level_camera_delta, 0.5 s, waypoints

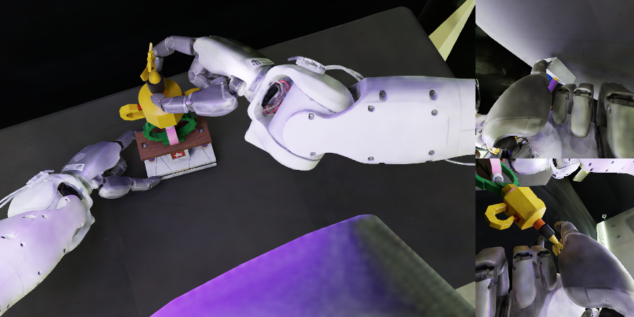R -108 510 320, -91 40 -6, 7 0 -100, 37, tips -32 -72 202, -27 -116 199, -14 -76 99, 6 -79 90, 22 -88 79. L -174 769 303, 61 77 18, -28 -1 96, 70, tips -54 58 199, -52 142 199, -18 73 100, 1 74 93, 22 80 85. Camera 789, 0 93 38, 100 0 0

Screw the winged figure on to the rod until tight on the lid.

R497501503500433500502t500500500i500500500 L500500500500500500457t500500500i500500500r500500500
